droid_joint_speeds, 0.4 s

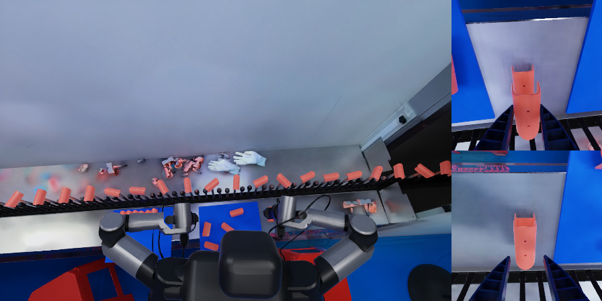R joints -63 -75 74 -133 121 -70 -17, 302 -205 82, 16 3 -99, -11 99 1, 41. L joints -58 77 -76 -139 -126 -79 3, 259 250 69, 15 13 -98, -10 99 12, 31. Camera 58 26 1291, 45 2 -89, 2 -100 -1

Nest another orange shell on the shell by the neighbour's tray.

[-0.20, 0.78, 0.26, 0.02, 0.33, -0.11, -0.28, 0.59, 0.00, 0.00, 0.00, 0.00, 0.00, 0.00, 0.00, 0.80]
